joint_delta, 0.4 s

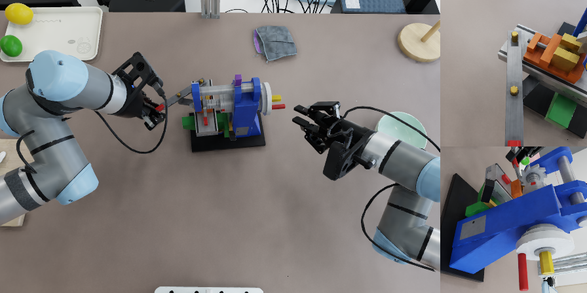R joints 31 -79 87 0 80 317, 517 -217 159, 65 64 -41, 50 4 87, 31. L joints -39 -122 -88 -126 -110 -17, 543 132 121, 25 -35 -90, -82 -57 0, 32. Camera 211 -16 774, 34 -2 -94, 0 -100 1

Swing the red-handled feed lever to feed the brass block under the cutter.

R500500500500500500499 L473500442562475512499
